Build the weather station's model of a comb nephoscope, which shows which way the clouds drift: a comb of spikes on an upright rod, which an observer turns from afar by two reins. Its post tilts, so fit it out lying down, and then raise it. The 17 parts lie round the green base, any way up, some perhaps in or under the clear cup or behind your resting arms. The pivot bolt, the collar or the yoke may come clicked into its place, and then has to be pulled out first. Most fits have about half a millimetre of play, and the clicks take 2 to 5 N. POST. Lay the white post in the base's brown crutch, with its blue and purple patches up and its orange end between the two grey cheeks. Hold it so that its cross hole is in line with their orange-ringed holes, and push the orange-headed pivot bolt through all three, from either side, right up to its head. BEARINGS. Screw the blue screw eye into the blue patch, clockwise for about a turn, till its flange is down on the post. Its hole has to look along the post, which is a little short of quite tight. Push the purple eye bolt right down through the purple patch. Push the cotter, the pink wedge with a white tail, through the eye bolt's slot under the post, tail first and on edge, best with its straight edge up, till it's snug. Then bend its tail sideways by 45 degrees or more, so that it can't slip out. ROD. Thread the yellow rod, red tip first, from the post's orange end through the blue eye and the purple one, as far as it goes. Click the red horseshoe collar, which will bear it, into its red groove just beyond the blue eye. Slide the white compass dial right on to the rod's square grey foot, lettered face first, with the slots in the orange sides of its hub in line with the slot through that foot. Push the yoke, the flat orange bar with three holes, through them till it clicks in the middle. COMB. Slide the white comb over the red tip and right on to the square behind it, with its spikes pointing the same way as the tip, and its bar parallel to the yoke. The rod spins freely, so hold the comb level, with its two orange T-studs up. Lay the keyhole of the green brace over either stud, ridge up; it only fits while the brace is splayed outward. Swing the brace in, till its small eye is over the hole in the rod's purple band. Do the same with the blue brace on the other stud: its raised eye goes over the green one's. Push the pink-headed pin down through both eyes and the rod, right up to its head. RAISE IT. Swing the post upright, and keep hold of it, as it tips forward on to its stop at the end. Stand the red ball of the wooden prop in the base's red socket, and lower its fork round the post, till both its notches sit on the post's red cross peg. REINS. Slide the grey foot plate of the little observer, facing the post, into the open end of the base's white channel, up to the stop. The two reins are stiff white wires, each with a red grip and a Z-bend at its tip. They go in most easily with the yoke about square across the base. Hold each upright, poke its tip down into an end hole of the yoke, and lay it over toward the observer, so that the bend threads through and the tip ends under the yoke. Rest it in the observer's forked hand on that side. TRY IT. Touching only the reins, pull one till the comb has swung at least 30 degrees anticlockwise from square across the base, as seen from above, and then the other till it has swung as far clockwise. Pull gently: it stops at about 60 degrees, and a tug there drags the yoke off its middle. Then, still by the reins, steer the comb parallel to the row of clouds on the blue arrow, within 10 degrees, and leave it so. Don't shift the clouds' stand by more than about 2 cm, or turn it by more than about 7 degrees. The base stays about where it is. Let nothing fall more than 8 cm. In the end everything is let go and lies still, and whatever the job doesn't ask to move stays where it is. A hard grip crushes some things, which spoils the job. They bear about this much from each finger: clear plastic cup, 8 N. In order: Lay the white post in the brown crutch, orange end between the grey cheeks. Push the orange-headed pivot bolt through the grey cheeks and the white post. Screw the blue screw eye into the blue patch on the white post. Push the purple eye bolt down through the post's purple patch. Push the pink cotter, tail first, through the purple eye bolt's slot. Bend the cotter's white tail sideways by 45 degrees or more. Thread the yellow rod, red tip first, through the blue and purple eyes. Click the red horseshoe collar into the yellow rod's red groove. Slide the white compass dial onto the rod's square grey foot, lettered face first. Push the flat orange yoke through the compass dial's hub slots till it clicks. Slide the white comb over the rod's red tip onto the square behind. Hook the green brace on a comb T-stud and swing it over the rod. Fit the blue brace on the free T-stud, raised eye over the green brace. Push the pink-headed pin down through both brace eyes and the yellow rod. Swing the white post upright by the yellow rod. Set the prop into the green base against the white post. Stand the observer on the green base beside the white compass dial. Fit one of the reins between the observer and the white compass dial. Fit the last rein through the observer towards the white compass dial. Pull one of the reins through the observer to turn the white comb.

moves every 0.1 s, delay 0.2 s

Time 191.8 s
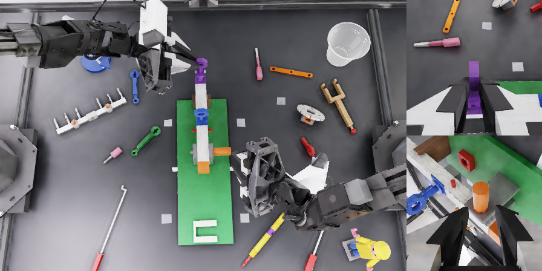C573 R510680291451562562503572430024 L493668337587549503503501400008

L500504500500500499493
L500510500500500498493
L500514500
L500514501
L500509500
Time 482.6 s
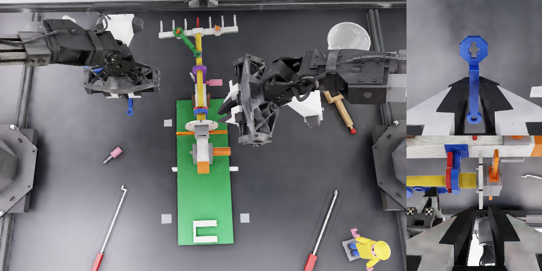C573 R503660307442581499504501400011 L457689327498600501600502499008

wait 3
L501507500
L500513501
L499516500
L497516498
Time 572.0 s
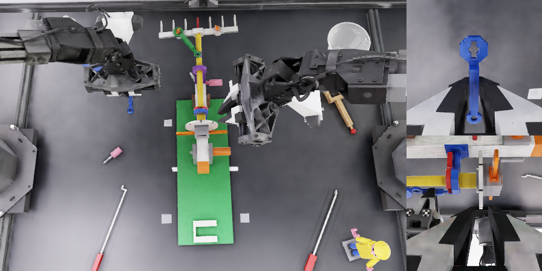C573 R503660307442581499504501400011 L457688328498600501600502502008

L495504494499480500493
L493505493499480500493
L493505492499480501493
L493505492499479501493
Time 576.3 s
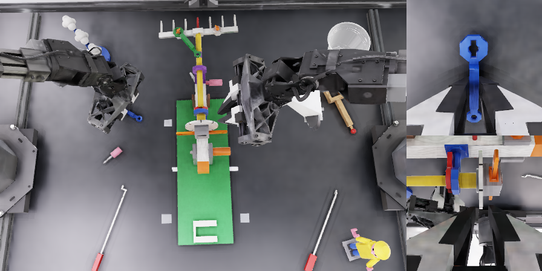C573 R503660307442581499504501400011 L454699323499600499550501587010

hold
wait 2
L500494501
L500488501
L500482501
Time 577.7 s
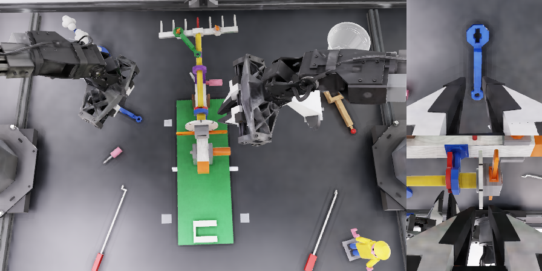C573 R503660307442581499504501400011 L452690323497600498550503587016

L505493503
L504495503
L503497502
L501499501
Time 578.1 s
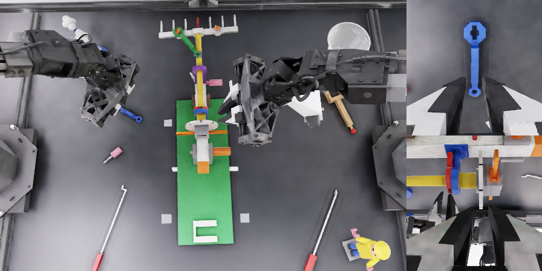C573 R503660307442581499504501400011 L453689323498600499550502587016

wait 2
R495498501505493499510 L493490496
R490496502509488498510 L484482492
R487495503511486499505 L476475488
R486494503510487499500 L472474486
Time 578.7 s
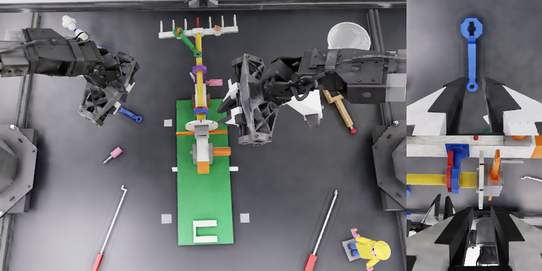C573 R503660307443582499509505401018 L453686323500600500550500587016

R487495502509488499500 L473474487
R487495502509488499500 L473475487
R487495501510487499500 L472475486
R488494501509487499500 L472475486
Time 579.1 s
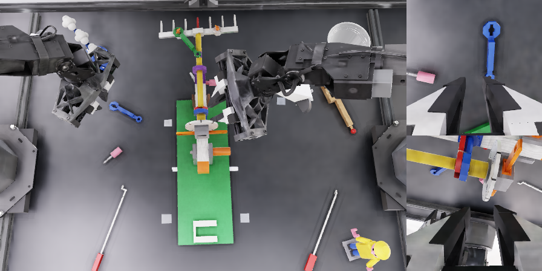C573 R498658309444583499524515404021 L445675319501600500550499587016

R488494500509487499500 L472475486
R488495500510487499500 L471476486499500503500
R487494500510487499500 L472477486499500503500
R487494499510486499500 L472477486499500503500
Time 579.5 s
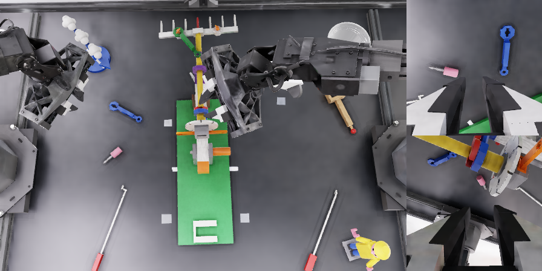C573 R495657310446584500538525411021 L437664315501600501550499587016

R487494500510486499500 L472476486498500503500
R487494500509487499500 L475477487
R485493500510485499500 L486486493
R484491501512483499500 L495495498
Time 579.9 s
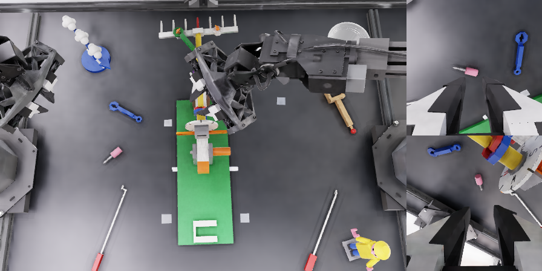C573 R491656310448585501552533422021 L427654310500600500550500587016

R483491500514482499500
R482491500514481499500 L501502500
R482491500514481499500 L502503501
R482490502514481499500 L501503501
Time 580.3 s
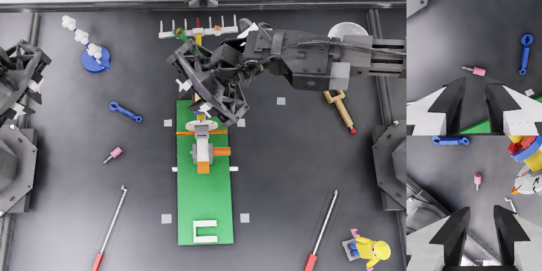C573 R486655311450586503567542439021 L424651308499600500550500587016

R482491502514481499500 L501502501
R482493502514481498500
R482495501514481498500
R482498501515481499500
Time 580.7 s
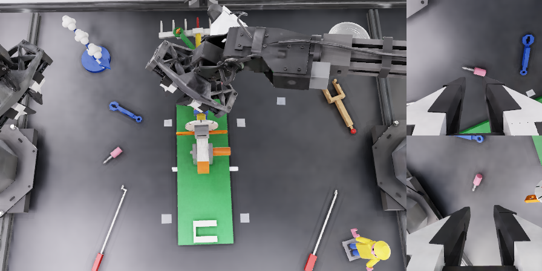C573 R481654312451587506580547463021 L425651308499600499550501586016

R482503502515481499500
R482507503515481498500
R482511503514481498500
R483513503514482498500
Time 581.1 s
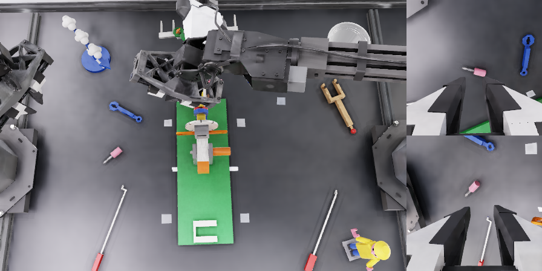C573 R476656313453588509587548491021 L425651309498600499550502586016

R483514503514482498500
R482514502514481498500
R482514502514481498500
R482514502514481498500
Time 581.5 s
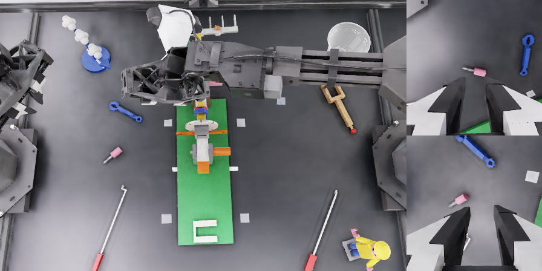C573 R471664315455589513589542518021 L425651309498600499550502586016

R483514502514481498500
R483513502514481498500
R483513501514481498500
R483514501514481498500
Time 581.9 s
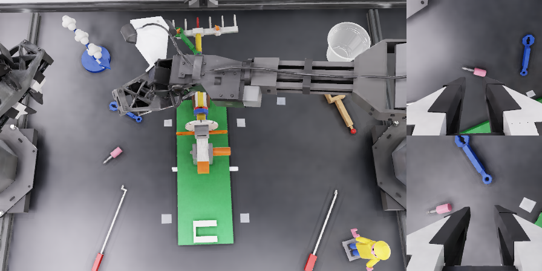C573 R467673317457589516584532544021 L425651309498600499550502586016

R483514501514481498500
R483513501513481497500
R488504500509487499500
R489503499508489499500
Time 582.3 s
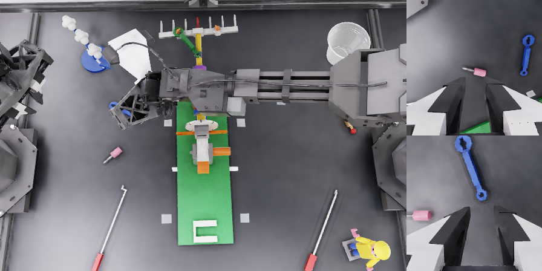C573 R463682318459589520573519566021 L425651309498600499550502586016

R489503499508488500500
R488504499508488500500
R490499497505491501500
R491496497505493501500
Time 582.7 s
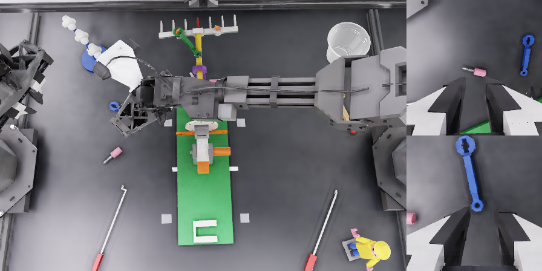C573 R461688319459589522563509577021 L425651309498600499550502586016

R491495498505493501500
R491497497505493501500
R491496497505493501500
R491496497505492501500
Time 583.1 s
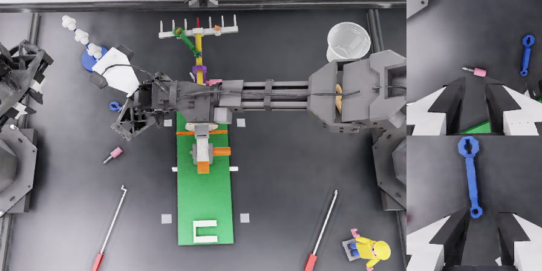C573 R460691320460589523557504582021 L425651309498600499550502586016

R491496498505492501500
R492493497503495502500
R493490497502497502500
R494488497502498503500
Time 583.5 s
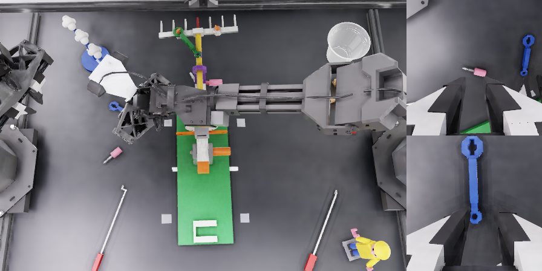C573 R459694320460588524550499586021 L425651309498600499550502586016

R494488497501498503500
R494488496501499503500
R495489496
R495489497
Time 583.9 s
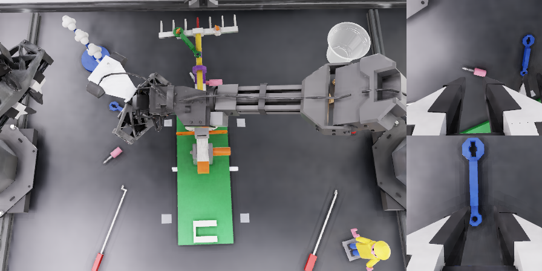C573 R459694320460588524549499587021 L425651309498600499550502586016

R496490498
R497491500
R498492501
R499493501
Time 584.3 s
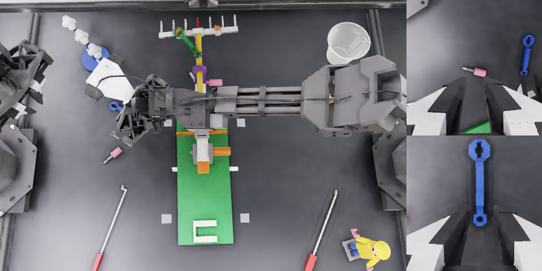C573 R458693319459588525548498587021 L425651309498600499550502586016

R499494501
R500496500
R500498500
hold
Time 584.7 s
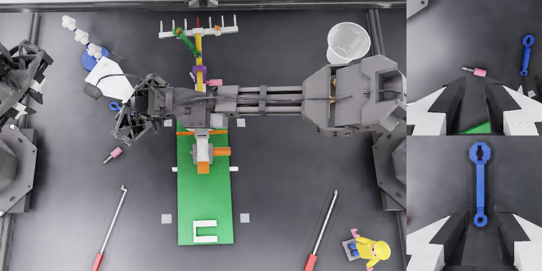C573 R458692319458587525548499587021 L425651309498600499550502586016

hold
hold
R496509503
R492518506
R490525508
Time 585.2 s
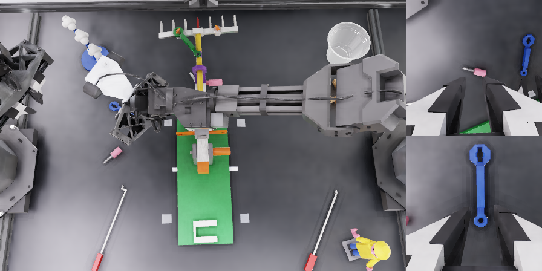C573 R457691319457587525549499587021 L425651309498600499550502586016

R492533508
R494530508
R497526508
R499522509
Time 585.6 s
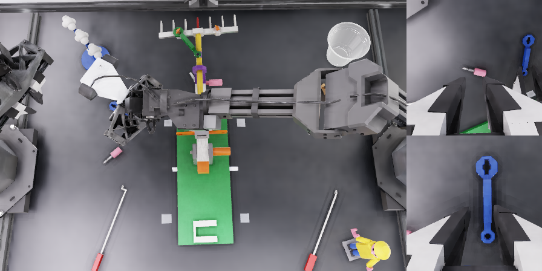C573 R453695320456586525549500587021 L425651309498600499550502586016

R500520508
R501517507
R502516506
R503514506
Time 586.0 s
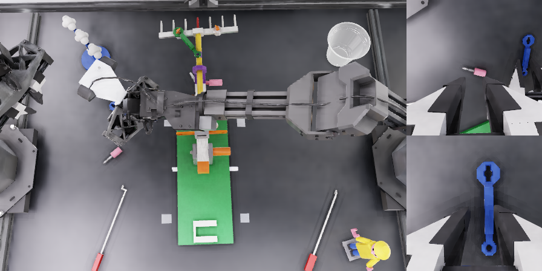C573 R452697320455586525549500587021 L425651309498600499550502586016

R503515505
R504515505500500497478
R504515506500500497478
R503513503500500497491
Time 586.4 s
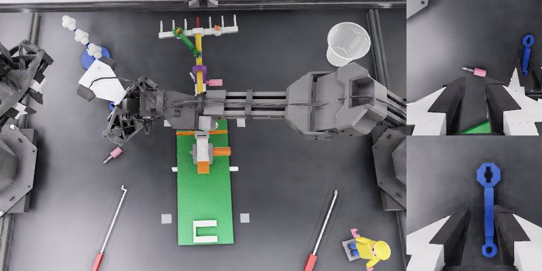C573 R452698321455586525548500587015 L425651309498600499550502586016

R504513502
R505512502
R505513502
R505506502
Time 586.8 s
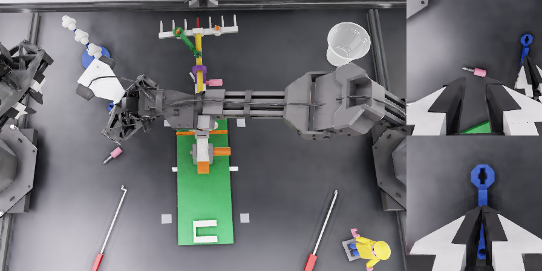C573 R451698321455586525548500588000 L425651309498600499550502586016

R505500502
R505490502
R504482502
R502477502
R500471503
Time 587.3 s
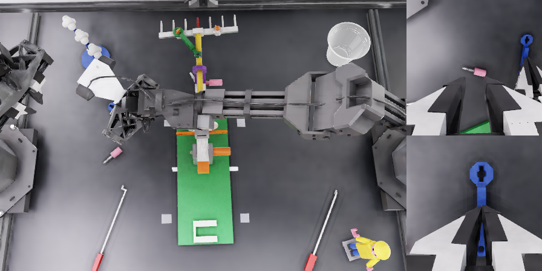C573 R452698321458587525548498588000 L425651309498600499550502586016

R497471502
R496475502500500504500
R496479501500500504500
R496480502501500503500
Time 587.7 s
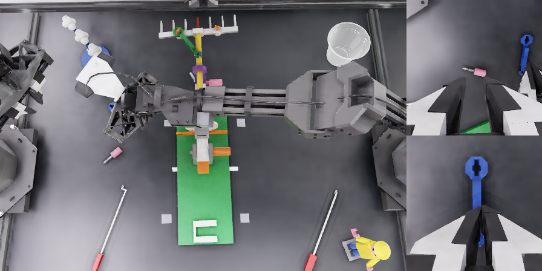C573 R454696321461589524548498587000 L425651309498600499550502586016

R497481502501500503500
R497482502501500503500
R497485502
R498491501
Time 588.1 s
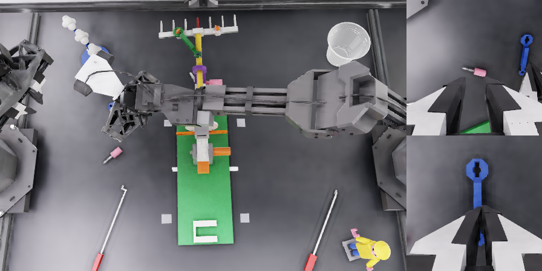C573 R453693321460588524548498587000 L425651309498600499550502586016

R499495500
R499498500
hold
hold
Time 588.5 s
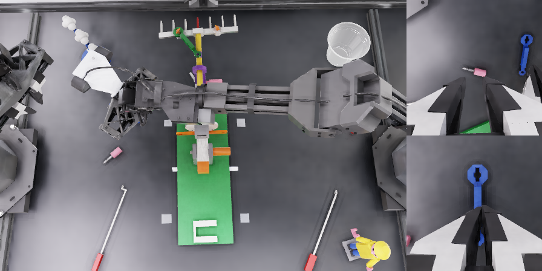C573 R453691322458587525548498587000 L425651309498600499550502586016

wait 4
R500500499500500500522
R500500499500500500522
R501501499499500500515
hold
hold
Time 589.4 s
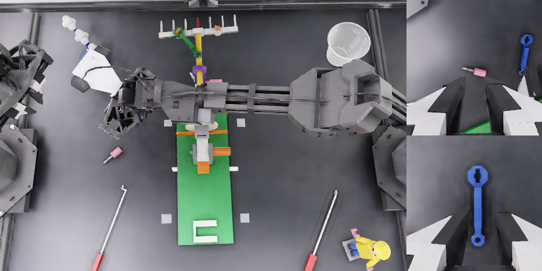C573 R452690322458587525548498588020 L425651309498600499550502586016

hold
hold
hold
hold
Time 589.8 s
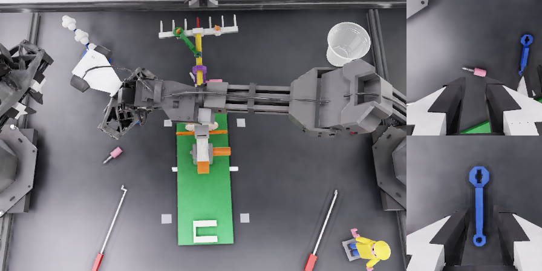C573 R452690322457587524548499588020 L425651309498600499550502586016

hold
hold
hold
hold
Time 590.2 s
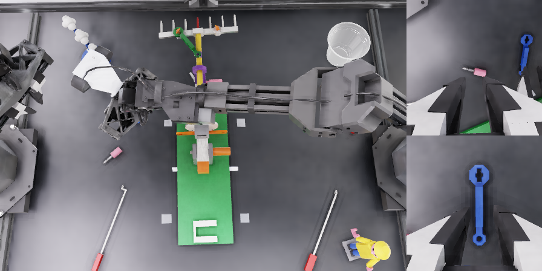C573 R453690322458587524548499587020 L425651309498600499550502586016

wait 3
R501501498
R503502495501500500500
R504501494
R504500491
R503500491
R500500491
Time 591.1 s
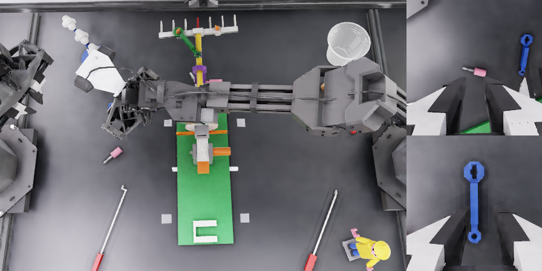C573 R454691322458587525549498587020 L425651309498600499550502586016

R499500492
R499500493
R499500493
R499500493
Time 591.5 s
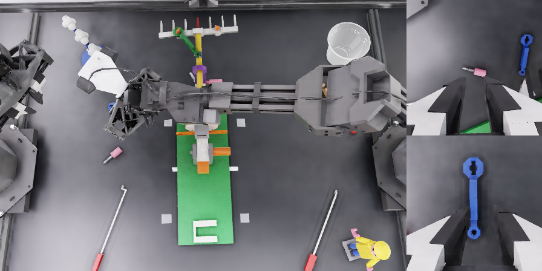C573 R455691322458587525549498587020 L425651309498600499550502586016

R499501494
R499500495
hold
hold
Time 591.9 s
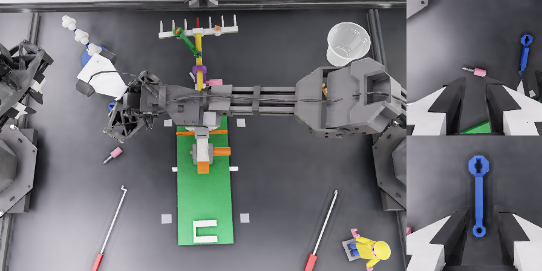C573 R455691320458587525548498587020 L425651309498600499550502586016

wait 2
R496510504
R492519507
R490525509500501499500
R491532509
R493528509
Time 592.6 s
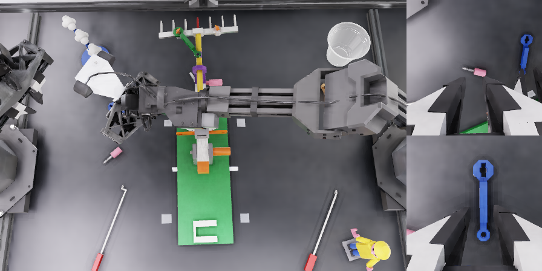C573 R453692320457586525548499588020 L425651309498600499550502586016

R495524509
R497520509
R499517508
R500515507
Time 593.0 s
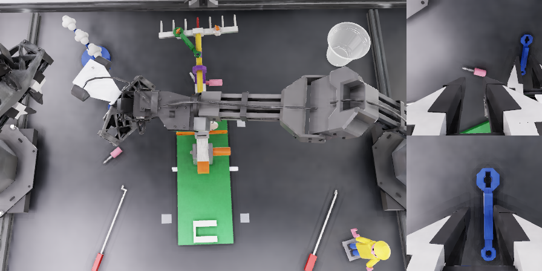C573 R450697321457587525549499587020 L425651309498600499550502586016

R501513507
R501512506
R502512506
R502512506500500498479
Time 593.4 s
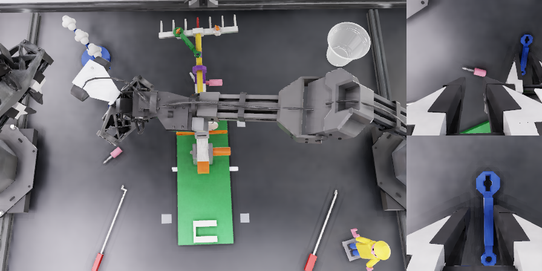C573 R449698321457587525549499587020 L425651309498600499550502586016

R501509505500500499479
R501505503500500499491
R501504502500500499493
R502505502500500499493
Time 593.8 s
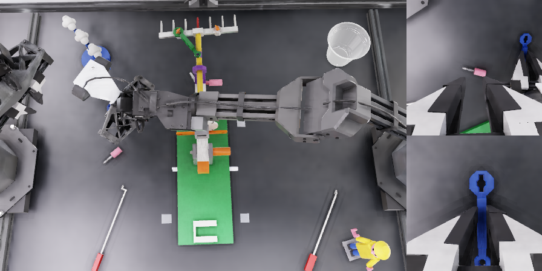C573 R449700322458587525549498587007 L425651309498600499550502586016

R502504501500500499493
R501497501
R501490501
R502483501
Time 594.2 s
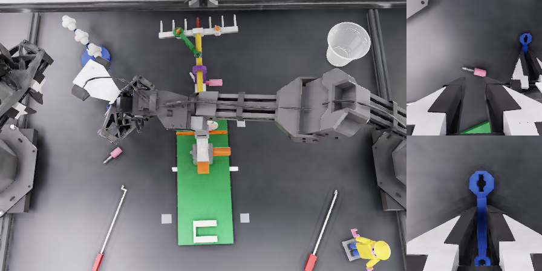C573 R449700322458587525549498587007 L425651309498600499550502586016

R500474500
R498469499
R496462499500500503493
R494465498500500504493
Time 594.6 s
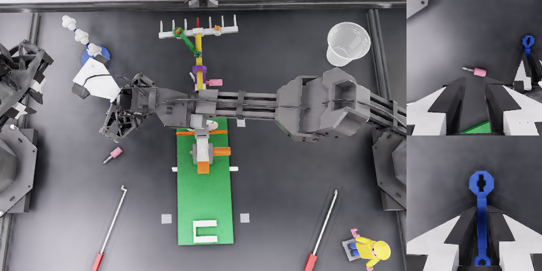C573 R451699323461589525549497587007 L425651309498600499550502586016

R494469498500500505493
R494473497501500505493
R494474498501499505493
R495476497501499504493
